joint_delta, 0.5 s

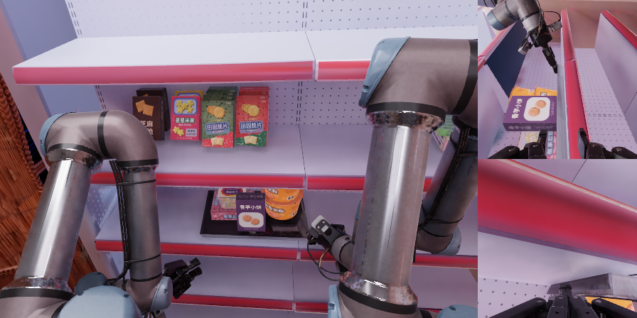R joints 75 -53 135 -53 59 -200, 513 -135 27, 86 31 -41, -37 93 -7, 0. L joints 98 -24 145 -122 147 -269, 341 235 13, 66 -75 1, 1 0 -100, 37. Camera -246 13 790, 83 11 -55, 10 -99 -5

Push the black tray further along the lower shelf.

R501503495504499507501 L500500500500500500499
